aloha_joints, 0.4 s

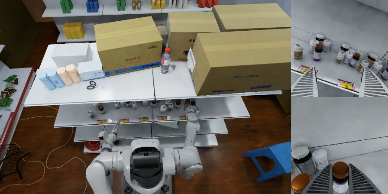R joints -61 -2 19 -136 7 -67 -1, 564 -414 113, 83 -23 -50, -26 -97 0, 40. L joints 125 -17 -8 -164 -16 23 -12, 341 259 168, 93 1 -37, 13 -94 31, 119. Camera -159 4 1304, 55 -2 -84, -5 -100 -1
[2.188, -0.302, -0.135, -2.855, -0.286, 0.410, -0.216, 0.99, -1.061, -0.034, 0.340, -2.380, 0.124, -1.164, -0.015, 0.34]

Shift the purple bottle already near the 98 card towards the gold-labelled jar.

[2.188, -0.302, -0.135, -2.855, -0.286, 0.410, -0.216, 0.99, -1.064, -0.045, 0.353, -2.341, 0.128, -1.124, 0.003, 0.28]
